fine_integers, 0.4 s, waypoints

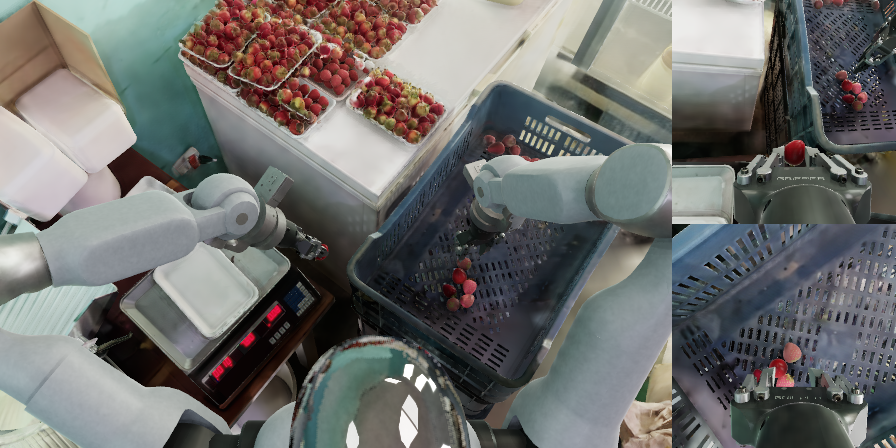R 418 -242 203, -1 -1 -100, 31 -95 1, 44. L 389 69 312, 16 -44 -88, -66 -72 24, 26. Camera -30 22 1277, 44 2 -90, 0 -100 -2
41829,-24210,20350,30960,4853,-110,4383,38904,6935,31246,25752,-9230,4294,2633

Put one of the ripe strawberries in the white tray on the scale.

41855,-24276,20388,30963,4826,-103,4426,40048,21711,25441,27171,-8720,4139,2458
